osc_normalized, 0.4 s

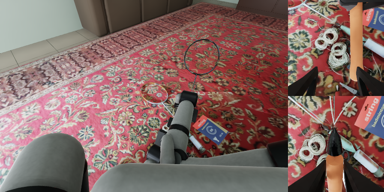R 514 -134 155, 31 -13 -94, -35 -94 2, 26. L 411 -51 148, 69 -30 -66, -39 -92 1, 58. Base. Camera 62 55 795, 69 4 -72, 4 -100 -2

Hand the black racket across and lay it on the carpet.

[0.025, 0.051, 0.005, -0.002, -0.019, -0.034, 1.00, -0.021, -0.019, -0.014, 0.001, -0.003, -0.009, -0.28, 0.000, 0.000, 0.000]
